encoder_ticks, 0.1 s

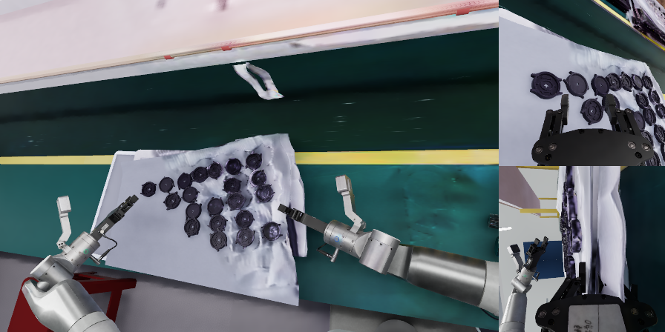R joints 36 12 -82 -96 123 -10 -13, 327 267 106, 36 91 -20, 0 -21 -98, 13. L joints 40 70 -55 -46 -54 42 -78, 305 693 199, 85 -31 -42, -1 -82 57, 45. Camera 157 -7 945, 30 40 -87, 14 -91 -38
2456,2189,1120,950,3444,1931,1902,13,2500,2846,1428,1520,1438,2526,1165,45

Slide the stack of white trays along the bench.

2456,2198,1122,944,3446,1934,1904,0,2500,2846,1428,1520,1438,2526,1165,45
